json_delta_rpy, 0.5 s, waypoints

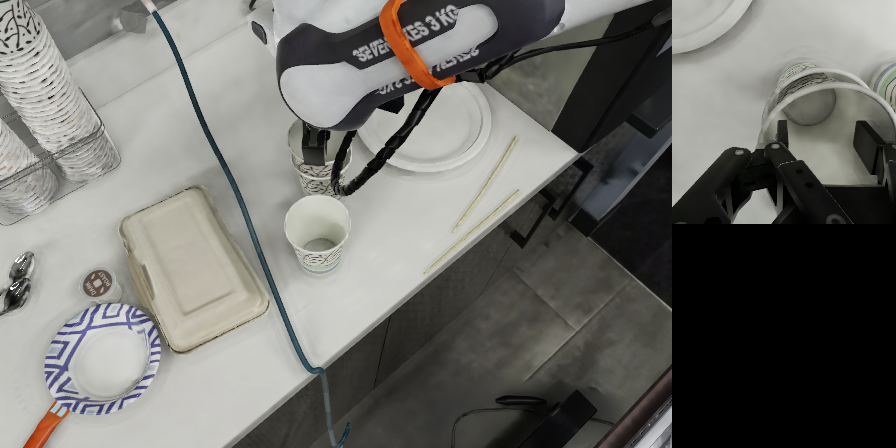R 615 137 127, -1 2 -100, -74 68 2, 53. Camera 238 399 777, 37 -28 -89, -62 -78 -1

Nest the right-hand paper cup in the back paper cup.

{"arm": {"position": {"x": 6.4, "y": -3.0, "z": -20.2}, "rotation": {"roll": -1.4, "pitch": -0.5, "yaw": 0.2}, "grip": 0.58}}
